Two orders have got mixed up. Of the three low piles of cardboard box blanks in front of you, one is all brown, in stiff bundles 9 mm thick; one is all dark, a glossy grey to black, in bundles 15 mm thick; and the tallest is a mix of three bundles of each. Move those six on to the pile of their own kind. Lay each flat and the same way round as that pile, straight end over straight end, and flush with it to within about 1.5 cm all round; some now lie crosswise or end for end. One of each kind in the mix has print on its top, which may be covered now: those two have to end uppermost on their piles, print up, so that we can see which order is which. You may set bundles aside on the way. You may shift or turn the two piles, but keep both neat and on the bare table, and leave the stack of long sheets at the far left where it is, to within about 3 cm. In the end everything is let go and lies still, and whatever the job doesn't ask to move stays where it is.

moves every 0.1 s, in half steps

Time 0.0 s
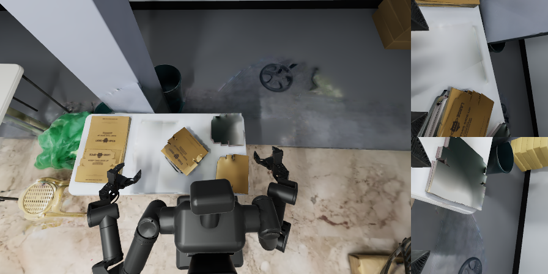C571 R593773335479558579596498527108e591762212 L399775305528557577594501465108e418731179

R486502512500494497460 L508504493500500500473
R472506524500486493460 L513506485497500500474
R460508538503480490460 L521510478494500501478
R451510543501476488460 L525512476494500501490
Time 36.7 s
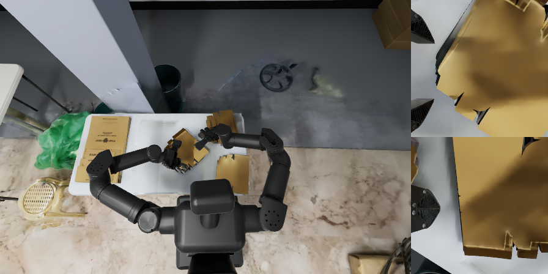C571 R493803364463589526436455562000e587708310 L461805307510599497597490480081e391701277

R489500502 L489504505
R490500503 L489506505
R490500503502502501500 L489506505500500503500
R489498502 L490506503
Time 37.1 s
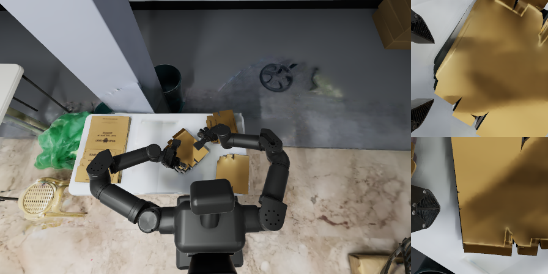C571 R492803365463589527436454562000e586709310 L459805308509600498597491479081e391701277

R488498499 L490506503
R488498499 L490506503500502503500
R494500501 L494506501
L498504499
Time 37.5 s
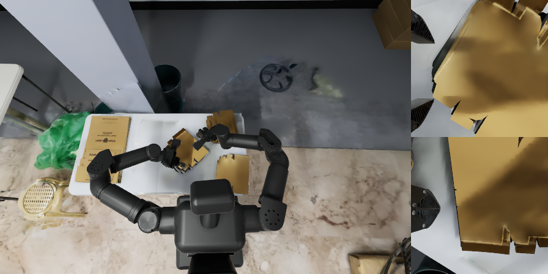C571 R491802365463589527436454562000e585709310 L458806309508600498597492479081e391701277

L497502498
L497502498
L497502498
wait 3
R499522494500500503500 L500524500
R497542490 L503546500
R501550488 L502548494
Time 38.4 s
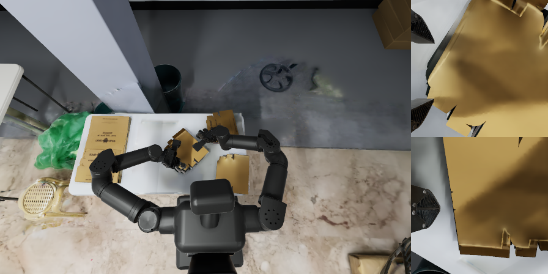C571 R490807364461588528437453562000e585712310 L458811309507600498597493478081e392703278

R502538494 L502536494
R501526498 L501526498
R501522498500502500500 L504520498501500498500
R496514492499500502500 L506514502
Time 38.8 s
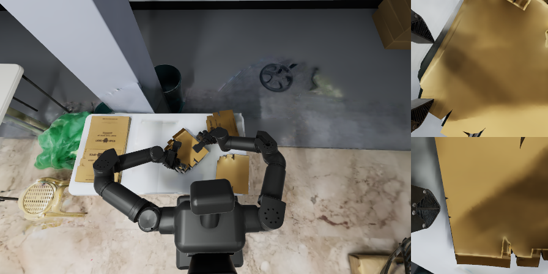C571 R490812363461588528438453563000e583715309 L458816310508600499597492478081e393705280

R494510491498500503500 L509510504502500497500
R491506491498500503500 L513506509
R491504489495500504500 L513502509504500495500
R488502486 L513498509
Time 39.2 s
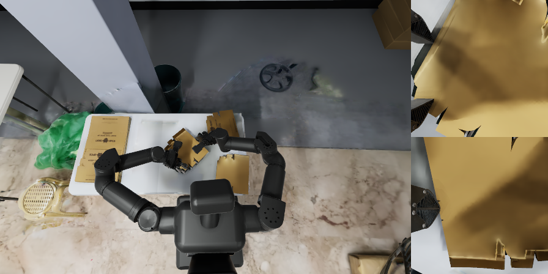C571 R488813361459588526439453564000e583716309 L460817311510600501597491478082e394706280

R489502487499498502500 L509498509
R484502481498496503500 L511496513504500498500
R477500473496494502500 L513492517
R475500470495494504500 L513492519505500496500
